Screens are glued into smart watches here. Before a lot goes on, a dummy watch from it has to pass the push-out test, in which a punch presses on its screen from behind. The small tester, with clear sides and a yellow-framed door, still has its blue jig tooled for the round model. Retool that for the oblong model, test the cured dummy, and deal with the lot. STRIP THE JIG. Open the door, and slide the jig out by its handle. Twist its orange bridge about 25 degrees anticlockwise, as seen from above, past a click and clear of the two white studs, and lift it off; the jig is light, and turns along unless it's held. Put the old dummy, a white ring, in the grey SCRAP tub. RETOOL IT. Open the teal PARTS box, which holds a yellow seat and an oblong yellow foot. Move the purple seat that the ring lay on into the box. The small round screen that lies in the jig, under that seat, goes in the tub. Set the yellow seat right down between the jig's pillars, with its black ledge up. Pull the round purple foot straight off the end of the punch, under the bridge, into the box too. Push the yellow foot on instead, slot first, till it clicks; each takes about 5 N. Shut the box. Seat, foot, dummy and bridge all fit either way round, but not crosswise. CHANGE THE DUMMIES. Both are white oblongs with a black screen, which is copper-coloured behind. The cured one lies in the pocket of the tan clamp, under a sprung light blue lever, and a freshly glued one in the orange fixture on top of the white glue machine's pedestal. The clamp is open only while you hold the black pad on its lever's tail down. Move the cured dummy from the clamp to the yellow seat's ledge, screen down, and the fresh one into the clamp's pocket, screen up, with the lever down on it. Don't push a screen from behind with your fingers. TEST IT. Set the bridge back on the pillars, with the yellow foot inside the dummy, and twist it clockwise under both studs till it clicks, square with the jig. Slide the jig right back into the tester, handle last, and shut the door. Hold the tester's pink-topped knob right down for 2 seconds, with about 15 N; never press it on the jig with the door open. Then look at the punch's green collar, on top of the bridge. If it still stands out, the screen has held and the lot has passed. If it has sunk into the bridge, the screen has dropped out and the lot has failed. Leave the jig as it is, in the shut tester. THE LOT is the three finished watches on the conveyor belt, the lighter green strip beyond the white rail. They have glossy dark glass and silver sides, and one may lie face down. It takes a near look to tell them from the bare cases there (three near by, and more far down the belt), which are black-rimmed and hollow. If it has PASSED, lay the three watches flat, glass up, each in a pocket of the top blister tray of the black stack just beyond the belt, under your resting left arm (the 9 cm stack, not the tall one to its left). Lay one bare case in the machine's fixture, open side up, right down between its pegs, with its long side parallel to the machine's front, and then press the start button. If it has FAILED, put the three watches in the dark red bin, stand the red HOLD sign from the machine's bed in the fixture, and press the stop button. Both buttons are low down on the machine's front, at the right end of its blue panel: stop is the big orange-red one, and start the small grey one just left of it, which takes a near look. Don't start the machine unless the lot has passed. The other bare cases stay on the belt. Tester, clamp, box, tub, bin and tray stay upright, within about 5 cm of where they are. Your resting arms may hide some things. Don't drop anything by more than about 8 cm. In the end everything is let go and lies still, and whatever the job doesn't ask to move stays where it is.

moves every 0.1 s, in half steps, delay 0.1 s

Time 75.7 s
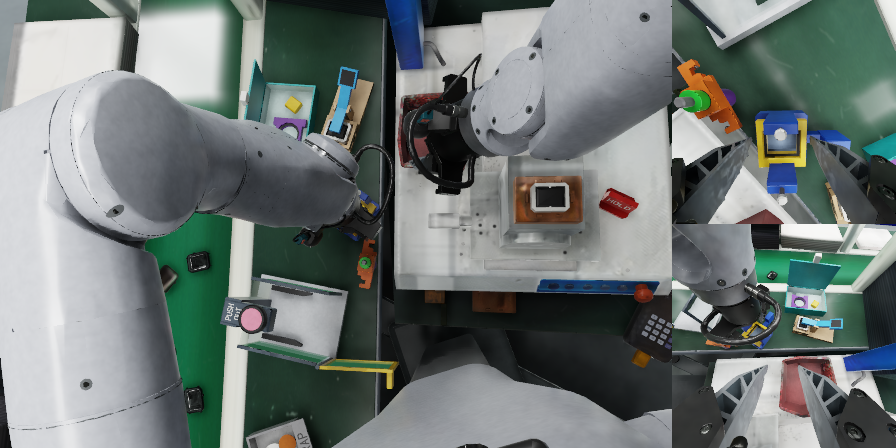C576 R483677298446583512509491599030e540549291 L458711281500600500420500560067e442571266

R409546566517488493483 L479424512503496499500e470430483
R423546582519488494481 L442458549509484496492e452466485
R434548588517488493488 L414498582513474491492
R453546599518488491500 L437518612514470494492
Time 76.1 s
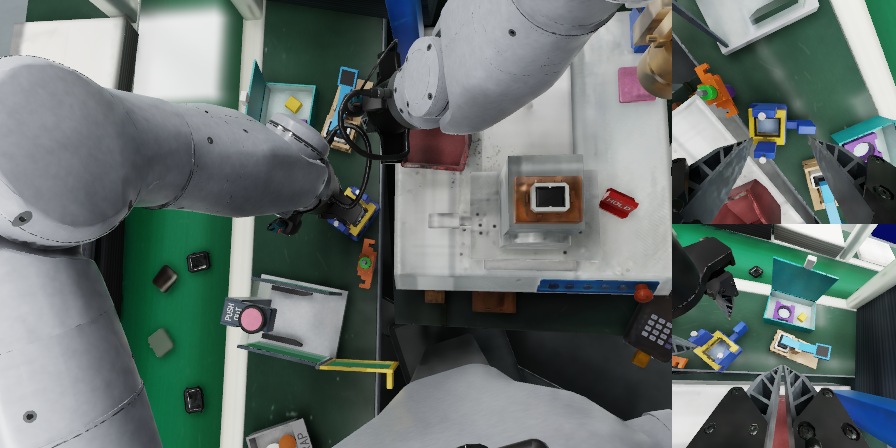C576 R466686314449584519501478598001e526559293 L451701288502600503416500554062e436563264

R463544605520488492500 L487520630514470494500
R483538592516492495500 L533516608513476493500
R492530574512494495500 L549512581512482495500
R498518539506496496500 L537508538506492496500
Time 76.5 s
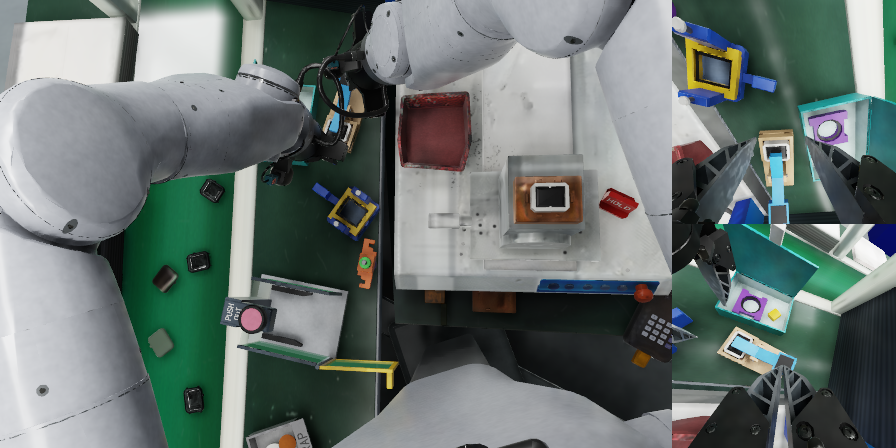C576 R460693334452584525492467594000e520570293 L448704310505599513407500536057e433571265

R497506510 L514502512
R499504497
hold
hold
